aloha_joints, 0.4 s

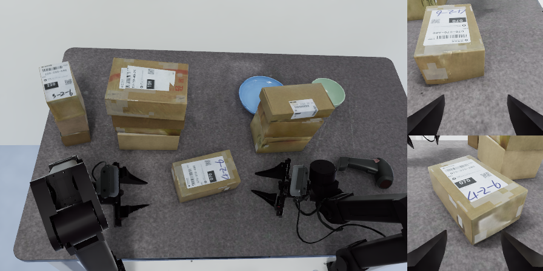R joints 18 84 15 40 -47 -27, 244 -91 83, 35 88 -33, 94 -34 8, 54. L joints 23 97 44 -65 61 131, 222 233 80, 12 -89 -43, -99 -8 -13, 60. Camera -116 189 911, 53 -14 -84, -8 -99 11
[0.408, 1.696, 0.772, -1.137, 1.060, 2.284, 0.66, 0.310, 1.459, 0.254, 0.701, -0.817, -0.471, 0.59]

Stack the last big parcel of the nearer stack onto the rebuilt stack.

[0.305, 1.615, 0.683, -0.816, 1.087, 1.976, 0.60, 0.311, 1.632, 0.310, 0.840, -0.783, -0.443, 0.00]
